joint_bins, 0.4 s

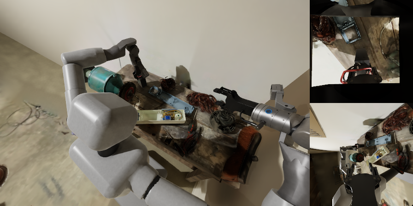R joints -50 102 86 -89 -135 51 -76, 393 -228 398, 33 82 -47, -2 -49 -87, 58. L joints -129 44 135 -76 -29 3 -76, 509 321 113, 13 -2 -99, -95 29 -13, 47. Camera -1 -209 791, 46 35 -82, 60 -80 0

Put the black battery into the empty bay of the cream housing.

128 128 128 128 128 128 128 205 121 140 121 117 134 77 128 5
